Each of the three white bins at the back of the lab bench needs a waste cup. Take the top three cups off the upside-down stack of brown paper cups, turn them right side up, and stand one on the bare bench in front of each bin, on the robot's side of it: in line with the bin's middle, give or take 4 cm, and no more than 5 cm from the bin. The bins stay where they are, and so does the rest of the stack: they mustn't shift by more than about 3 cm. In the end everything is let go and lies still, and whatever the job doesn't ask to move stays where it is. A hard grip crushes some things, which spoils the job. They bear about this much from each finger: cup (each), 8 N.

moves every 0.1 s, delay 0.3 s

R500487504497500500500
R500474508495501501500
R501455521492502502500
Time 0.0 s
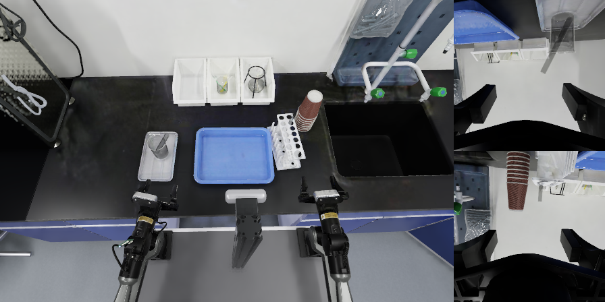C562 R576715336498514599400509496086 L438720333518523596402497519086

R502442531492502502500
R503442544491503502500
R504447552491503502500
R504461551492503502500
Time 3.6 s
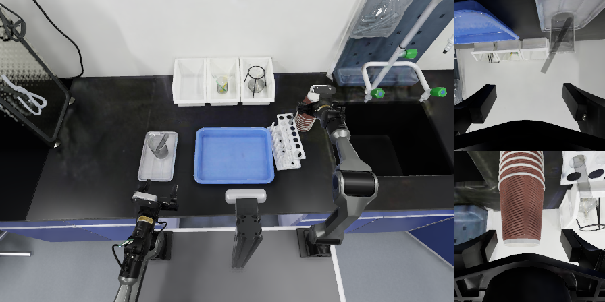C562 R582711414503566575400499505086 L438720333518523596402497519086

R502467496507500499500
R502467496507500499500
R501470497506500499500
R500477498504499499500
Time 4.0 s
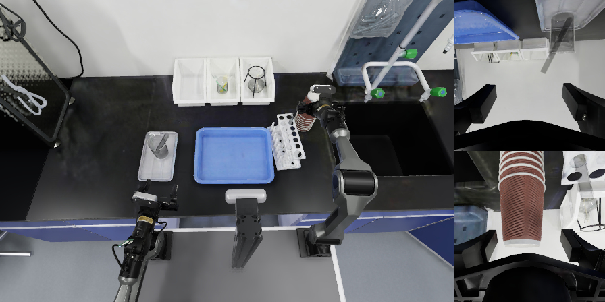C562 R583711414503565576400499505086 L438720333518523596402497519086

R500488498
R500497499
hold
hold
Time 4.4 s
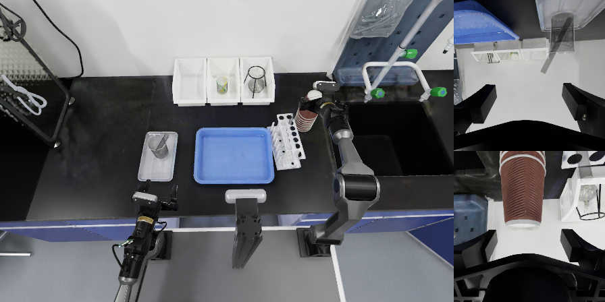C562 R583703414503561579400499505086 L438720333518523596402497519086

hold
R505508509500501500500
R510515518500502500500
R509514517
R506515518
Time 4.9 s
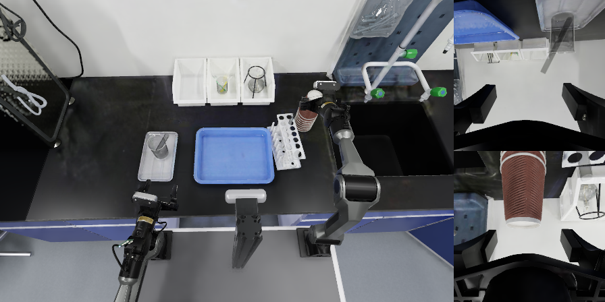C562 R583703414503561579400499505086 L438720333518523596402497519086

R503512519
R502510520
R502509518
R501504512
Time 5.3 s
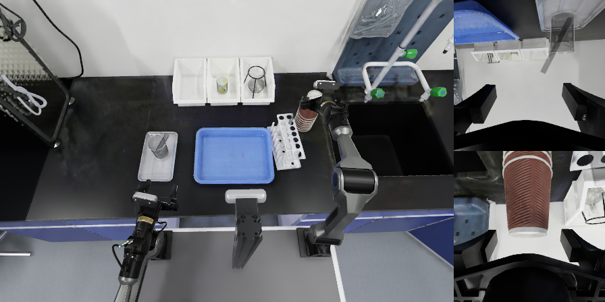C562 R585709420504562578400499506086 L438720333518523596402497519086

R501502510
R501501510
R501502510
R501502510
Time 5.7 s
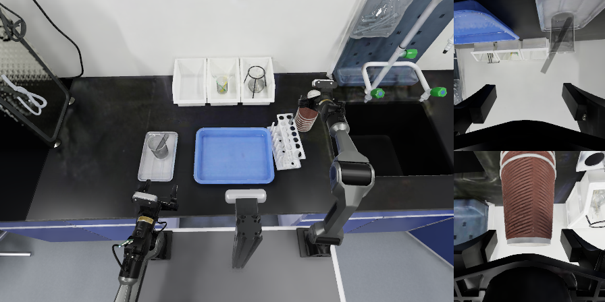C562 R586712423504563578400499506086 L438720333518523596402497519086

R500502510
R500501510503500499500
R500499507503500500495
R499497505503500500495
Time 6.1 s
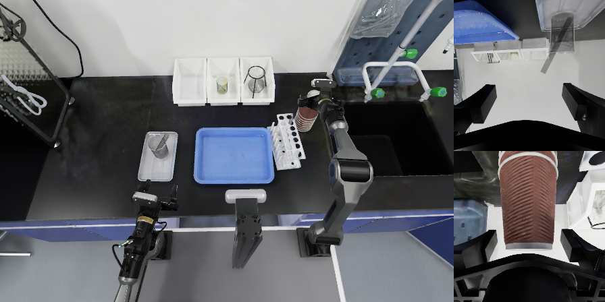C562 R586714426504563578400499506086 L438720333518523596402497519086

R499495503503500499495
R499495503502500500495
R499496503502500500495
R499496502502500500495
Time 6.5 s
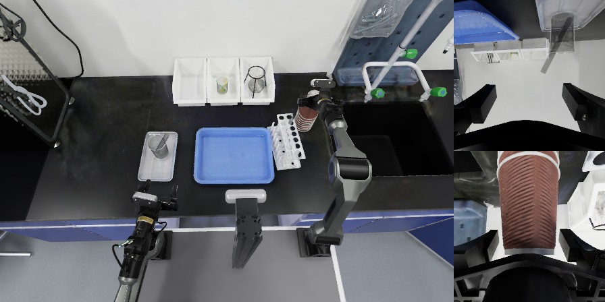C562 R586715427505562578400499506079 L438720333518523596402497519086

R499497502502500500495
R499498501501500500495
R499499501501500500495
R499500500500500500495
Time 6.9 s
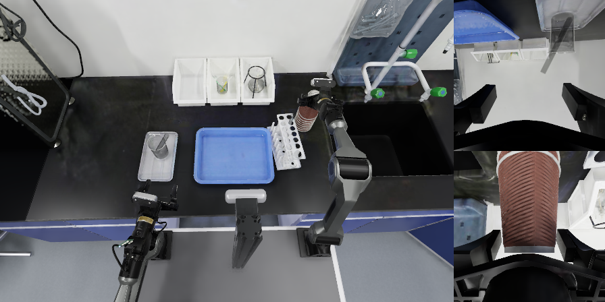C562 R586714427505561579400499506073 L438720333518523596402497519086

R499500500500500500495
R499500500500500500495
R499500500500500500495
R500500500500500500495
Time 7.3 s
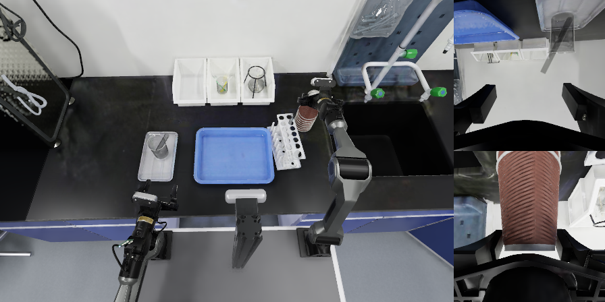C562 R586714427505561579400499506066 L438720333518523596402497519086

R500500500500500500495
R500500500500500500509
hold
hold
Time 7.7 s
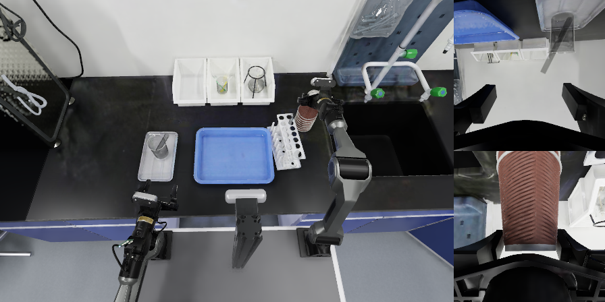C562 R586714427505561579400499506065 L438720333518523596402497519086

hold
R500486499 L502491501499500496500
R499472498 L504482502497500492500
R499453497 L507467505495500485500
R500439496 L510451507495499479500
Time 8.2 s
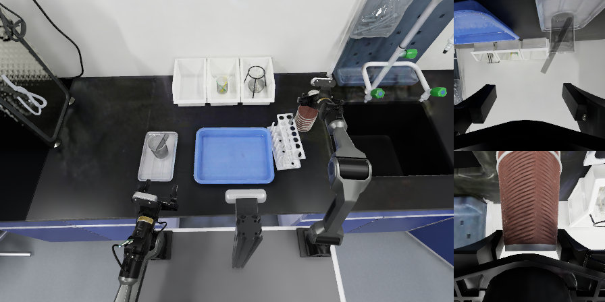C562 R586714427505561579400499507065 L438720333518523596402497519086

R497432495500500501500 L512439511495499476500
R495431494500500503500 L514438514495499475500
R480445494501502510500 L515440517494499475500
R466458495502502517500 L516441519493499475500
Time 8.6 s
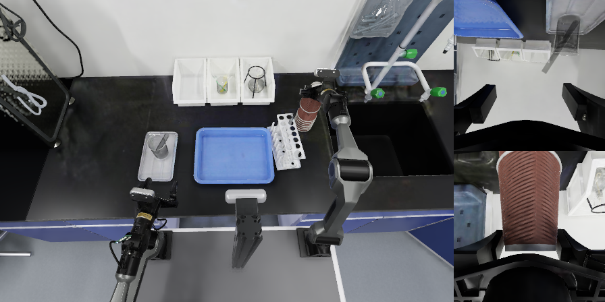C562 R585697428504560580400499506066 L440712335521528594403515517086

R458477497502503522500 L517444520493499476500
R455486497502502523500 L518447521493500476500
R466492498501502518500 L515458516495500482500
R468491497502502518500 L517460518495500482500
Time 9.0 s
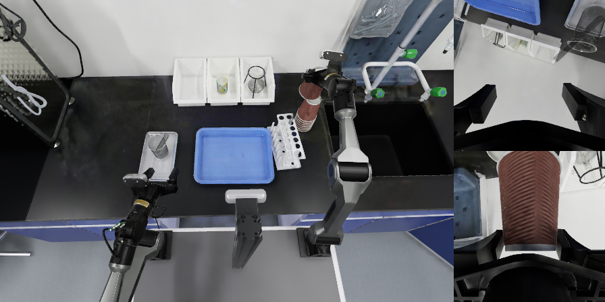C562 R577680428499557582402485509066 L444697340526530592409540513086

R467489496502503520500 L519458520495500481500
R472489497503502517500 L516462517496500484500
R470490496502502518500 L517461519496500484500
R466492495501502520500 L519459522495501483500
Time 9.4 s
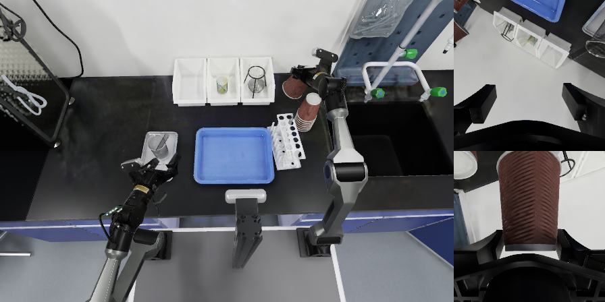C562 R565679428490556582407465512066 L449688346531532589419558507086

R472493495501502517500 L517463519497501485500
R471492494501501518500 L519462521496501484500
R468491493500501520500 L521461524495500482500
R474491494500501517500 L519464520496500484500
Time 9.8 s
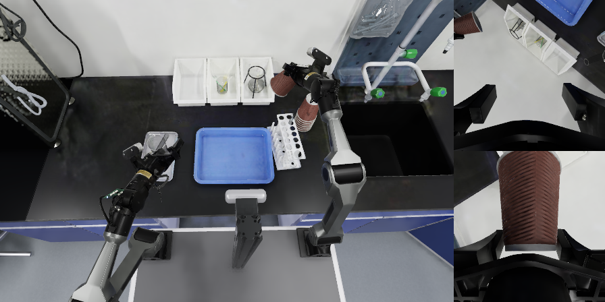C562 R554677426481552583417446514066 L453680354536534587430571501086

R472491493500502518500 L522465521495500482500
R469491492499502520500 L524464523495501481500
R475492493499501517500 L522466519496501484500
R473491492499501518500 L524466520496501483500
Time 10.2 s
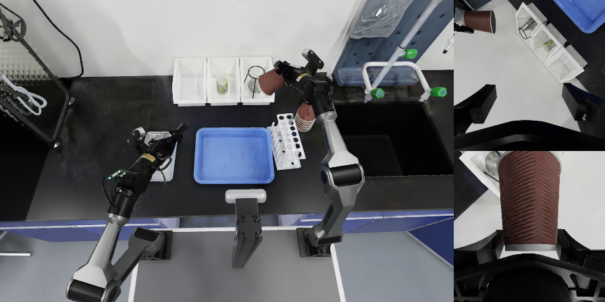C562 R544676425473549583429432517066 L459674362539536585442581492086

R471491490498501519500 L526465522495501481500
R476491492498501517500 L522466517496501484500
R475491490498501518500 L524466518495502483500
R471491488497501520500 L528466520494502481500
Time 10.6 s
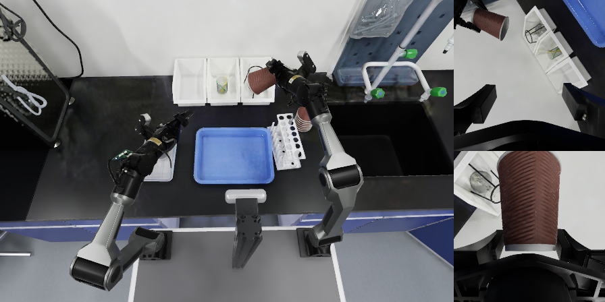C562 R537674423467546582442421520066 L464671370543537582454587484086

R477492491498501517500 L525467516496502483500
R476491490497501517500 L526468517496502483500
R474491488496501519500 L529468518495502481500
R479492489496501516500 L525468513496502483500
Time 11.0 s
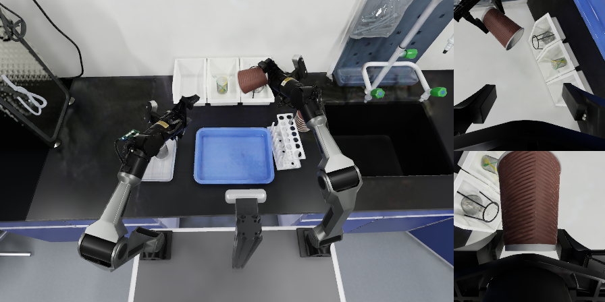C562 R527672419459542581458413525066 L471668380548539579468591474086

R478491489496500517500 L526469512496502483500
R478491488496500517500 L526468510496502483500
R480492489496501516500 L525466508497502484500
R481492489496501515500 L521467503498502486500
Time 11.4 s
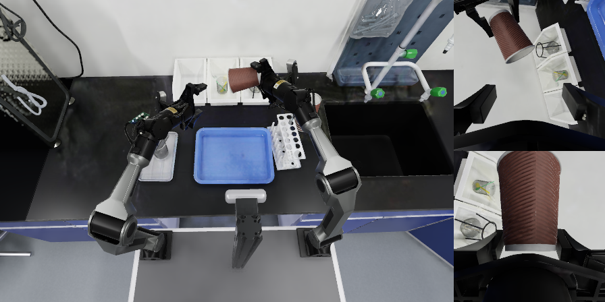C562 R519671416454539580474408530066 L477668389552540576481592465086

R484493490496500513500 L516466497500503488500
R487494491497500512500 L513465493502503490500
R489494493497500510500 L512464491503503491500
R491495494498500509500 L510464490504502491500
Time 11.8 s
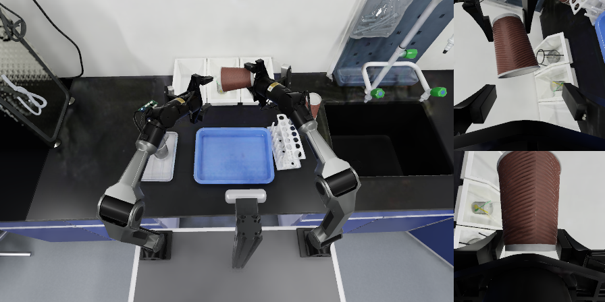C562 R512669413449536578489407535066 L483669396555540573491590457086

R495496496499500505500 L509463488504502492500
R496495496499500505500 L507463486505503493500
R495495495499500505500 L505461486506503493500
R493495494498500506500 L505463485506503494500
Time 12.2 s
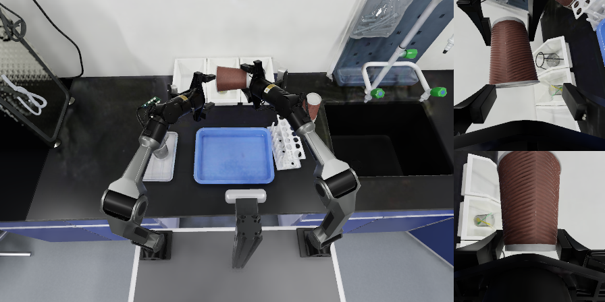C562 R509668411446534577498408539066 L485670398556541572493589455086

R493494494498500506500 L504463486506503495500
R494494495500500505500 L504463486506502495500
R496494496501500503500 L503469487505502496500
R500494498 L502477489504501497500
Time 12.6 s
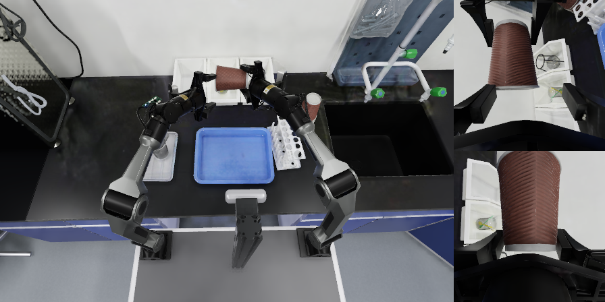C562 R508669410445534576502409542066 L485668398557539572496589455086

R502496499 L501486493502501498500
R502497499 L501494497
R502497499
R502498500
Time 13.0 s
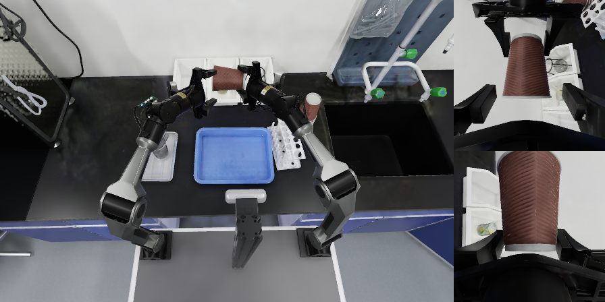C562 R506668409444532576504409542066 L486661395559534573497591459086

hold
hold
hold
L506500506501499501500
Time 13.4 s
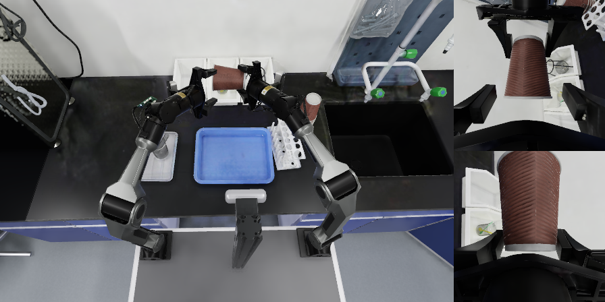C562 R506667409444532576505409541066 L486660394560534573497591459086

L513500512501498502500
L516504519
L515510523
L510510519
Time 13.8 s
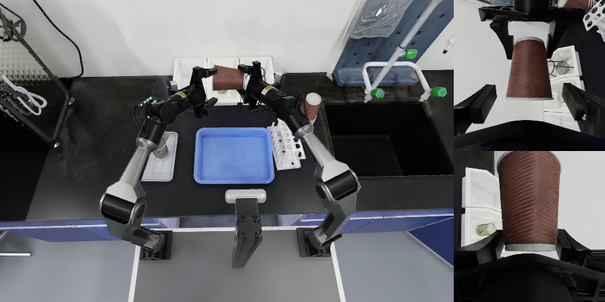C562 R507667409444532576504409541066 L488659395560533573497592460086

L508508517
L507505515
L506503514
L505503512
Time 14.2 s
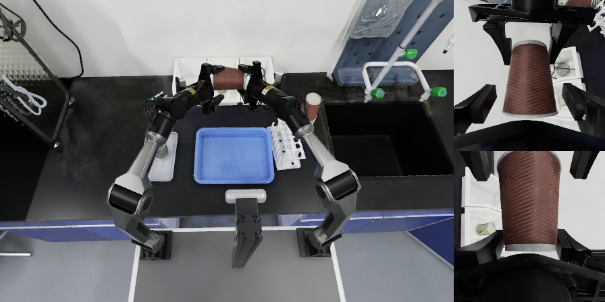C562 R507667409444532577504409541066 L493662400559536572497591458086

L504502511
L503501511
L503501511503498500500
L503501510503498500500
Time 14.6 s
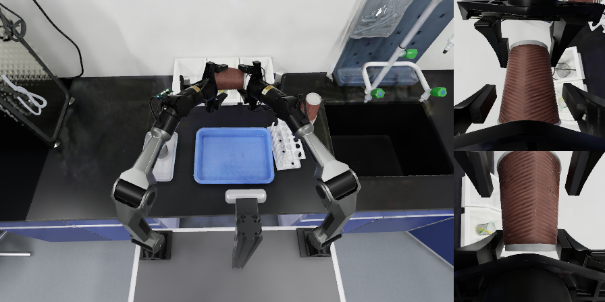C562 R507667409444532577504409541066 L496664403559536572497591458086

L502499508
L500498506
L498497504
L498496503502499501495
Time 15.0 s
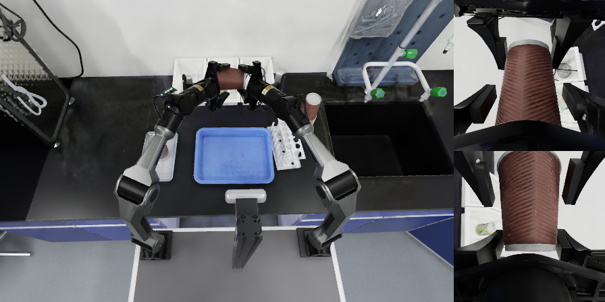C562 R507667409444532577504409541066 L497665405559535573497591458086

L498497503502499501495
L498497503502499501495
L498499502502499501495
L498499502501500501495
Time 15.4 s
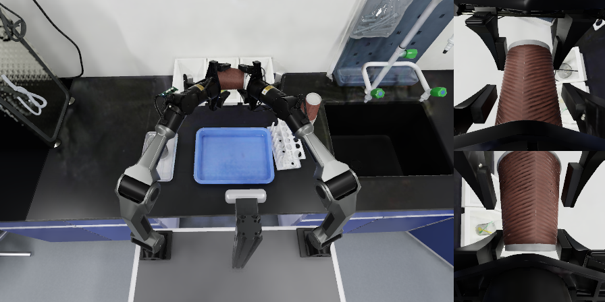C562 R507667409444532577504409541066 L497665406558535573497591459082

L498499502501500500495
L499499501501500500495
L498499501501500500495
L498499501501500500495
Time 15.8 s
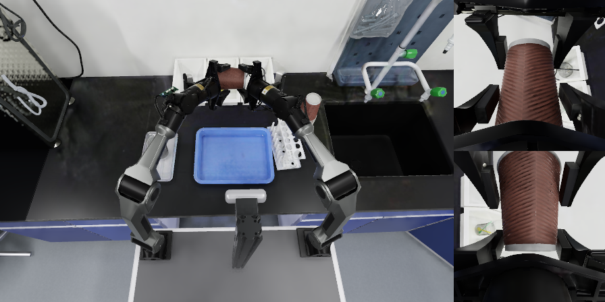C562 R507667409444531577505409541066 L497665406558535573497591459076

L499499501501500500509
hold
R499502499
R499502499
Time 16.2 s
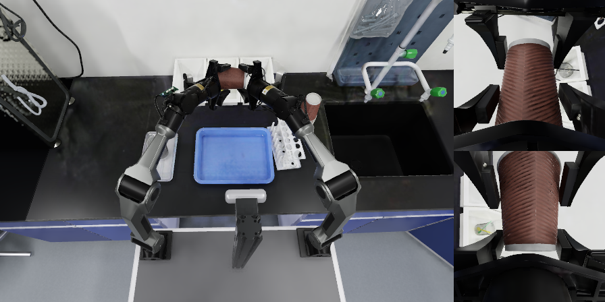C562 R507666409444531577505409540066 L497665406558535573497591459076

R499502499
R499502499
R499501499
hold
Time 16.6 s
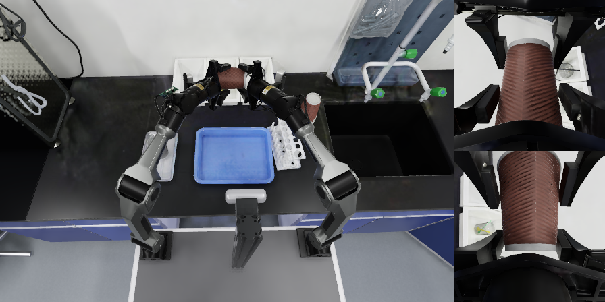C562 R507667409444531577505409540066 L497665406559534573497591459076

R499501499499499500520
R499501499499499500520
R499501500500500500511
L500502499
L500502499
R500498501 L500502499
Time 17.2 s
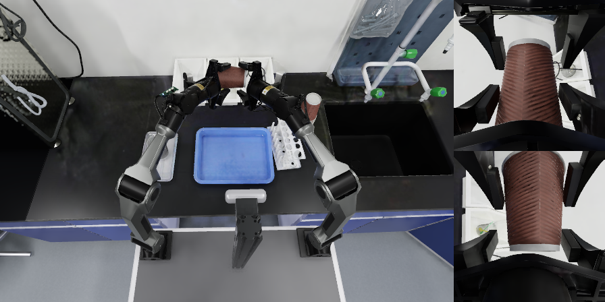C562 R507667409444532576505409542085 L497664406558533574497592461076

R500498501 L500502499
R508495491 L495500492499500502500
R515491481 L489498485500501504500
R527493478502501495500 L494503492504503509500
R536495480504501491500 L500506502508505513500
R532500487504501490500 L504507506508504513500
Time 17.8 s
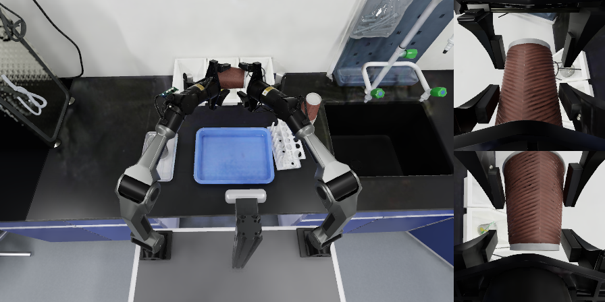C562 R508667406444533576504409542085 L496665405558535573495591459076

R530511498504501486500 L509514513509505515500
R530520508504501482500 L514518519511506517500
R533527514504501478500 L519521521513508520500
R535529516505501475500 L521521521514509521500
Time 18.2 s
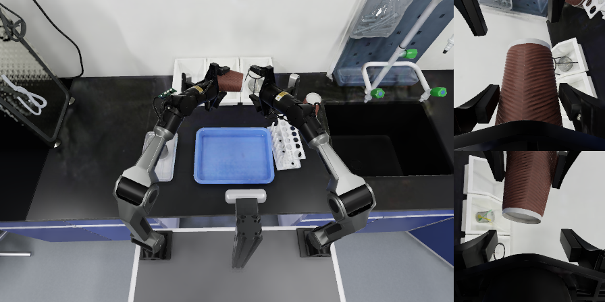C562 R519664401448532579496406535085 L495668406556538573483592466076

R535529516505501474500 L521520520515509521500
R535529516504501474500 L521518519515509520500
R536529517504500474500 L521518518516510520500
R537529517503500474500 L521517517516510520500
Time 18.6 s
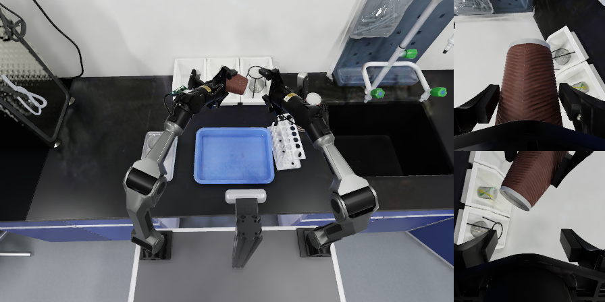C562 R530671405458538582471408528085 L502679414555543572457588479076

R538531516503500474500 L521516516516510520500
R539531515502500474500 L521515514516510520500
R539530513501499474500 L521515513516511520500
R539530512501499474500 L521514512517511520500
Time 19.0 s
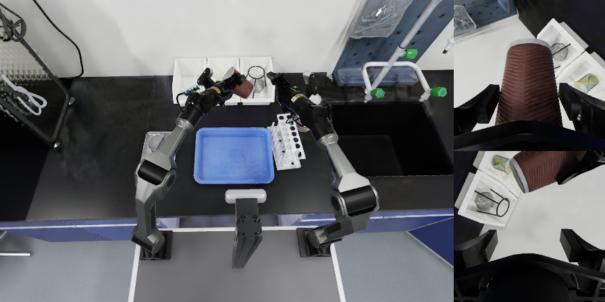C562 R540677408467543584450416523085 L507689419553547571440579493076

R539530510500498474500 L521514511517511519500
R540530509499498474500 L521513511517511519500
R540530508498497474500 L521512510517512519500
R540530506498497474500 L521511509517512519500
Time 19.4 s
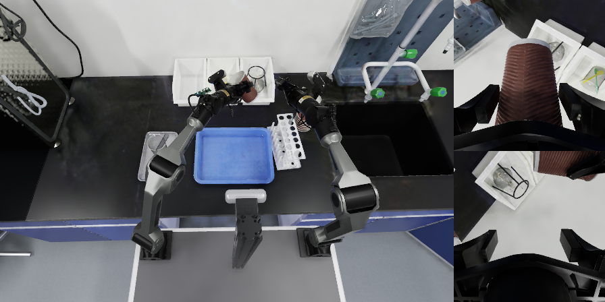C562 R553686411479549585426435519085 L514701424551550569423562512076

R540530505497496474500 L520511507517512519500
R540530504497496475500 L521510506518512518500
R541529502496496475500 L521510505518513518500
R541529500495496475500 L521510506518513518500
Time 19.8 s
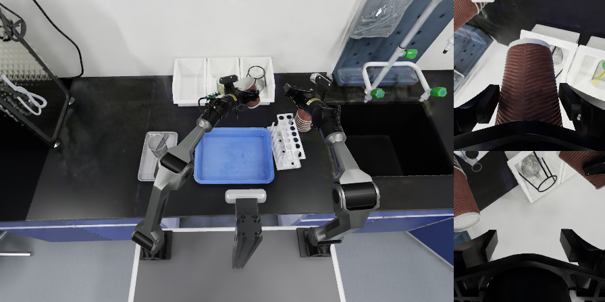C562 R564692412488553584412455516085 L519712427550553568415545527076

R539528499494496477500 L520511505518512517500
R536528498494496478500 L520513505517512516500
R527522499495497484500 L516502503514509511500
R519518499496498489500 L513500503512508508500
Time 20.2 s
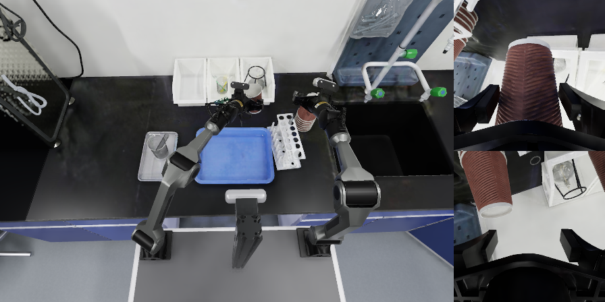C562 R576699412498557582403480511085 L525725429549556567413523544076

R514514500497498493500 L511498503512506506500
R512513500497499494500 L510496504512506505500
R511513500497500496500 L509494503510505504500
R509513500497500497500 L509492502509504503500
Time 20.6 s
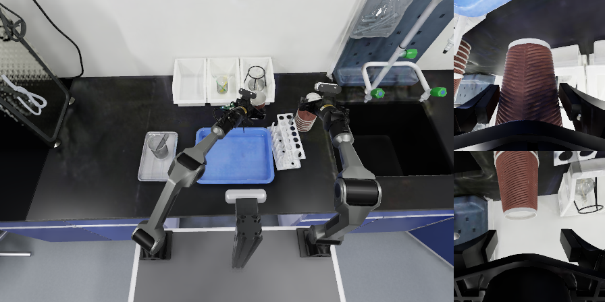C562 R583703411503559581400496507085 L528737430548557567416508553076

R507512500497500498500 L507488501508503501500
R506511501 L507483502508503499500
R505510501 L506481502507502499500
R505510501 L505483501506502499500
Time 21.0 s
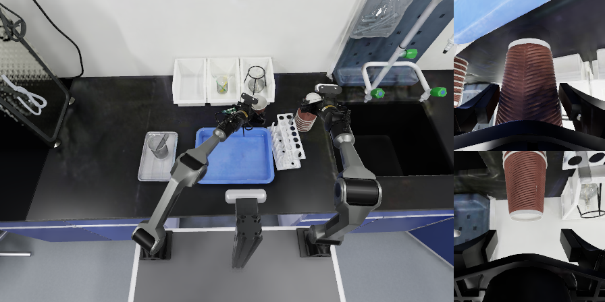C562 R584703411504559580400499506085 L529743431547557567417504556076

R504509501 L505485501505501499500
R503507501 L505484501506501499500
R502505500 L504482501505501499500
R501502500 L505479501505501498500
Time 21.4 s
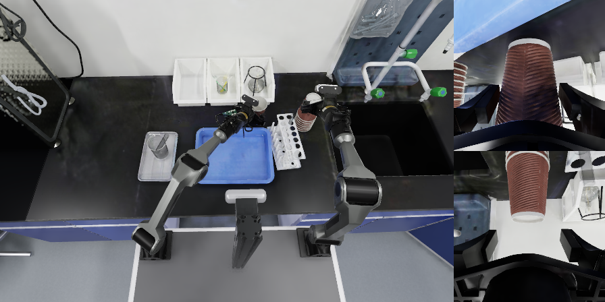C562 R585705411505560580400500506085 L529745431548556567418502557076

L505478500505501499500
L505477500505501499500
L504478500505501499500
L505478500505501499500
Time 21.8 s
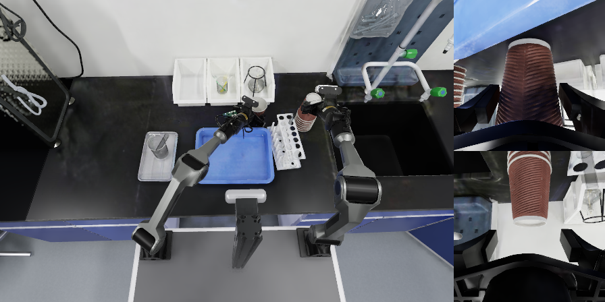C562 R585706411505561579400500506085 L529746431548556568418502557076

L504479500504501498500
L503481500503501498500
L502483500503501498500
L501489500
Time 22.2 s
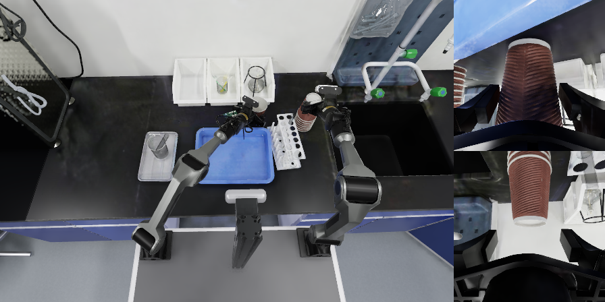C562 R585706411505561579400500506085 L530745431548555568418500557076

L501495500
hold
L499504500
L499504499
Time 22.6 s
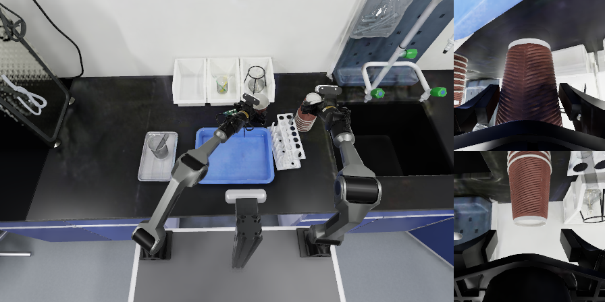C562 R585706411505561579400500506085 L531740432549552570418500558076

L499504500
L499503500
hold
hold
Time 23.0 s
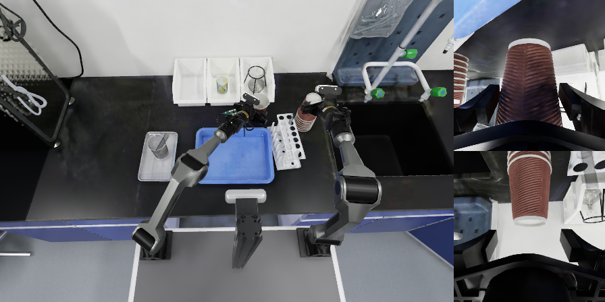C562 R585706411505561579400500506085 L531741431549552569418501558076

R500508510 L500505500
R500516521 L500509500
R500512519 L500509500
R500508521 L501510499
R499504521504499499500 L501511499
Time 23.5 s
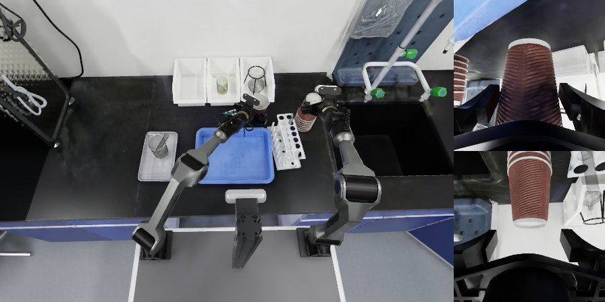C562 R586711414505563577400500506085 L531741431550552569418501558076

R499503522504499499500 L501512499
R498502520504499499500 L501512499
R497498516504499499500 L502511499500501501500
R497495513504499499500 L502511499
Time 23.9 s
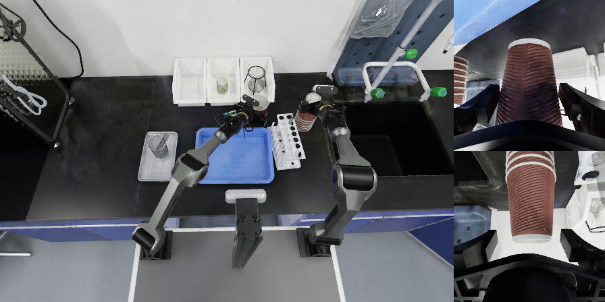C562 R586716419505564577400499507085 L531742431550552570418501558076

R497494512504499499500 L502510499
R497493511504499499500 L502510499
R497493511504499499500 L501510499
R497493511504499499500 L501510498
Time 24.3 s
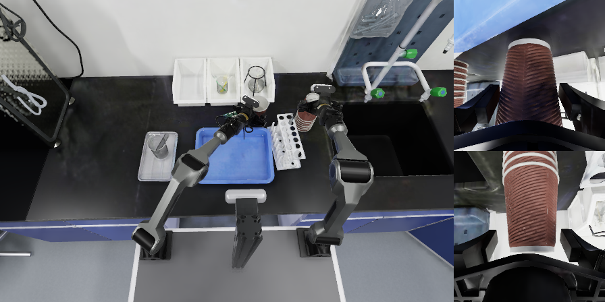C562 R587719423505564577400499507085 L531744431550552569419500558076

R497492511504499499500 L502510498
R497490509504499499500 L502509498
R497488506504499499500 L502507499
R497487504504499499500 L502506499
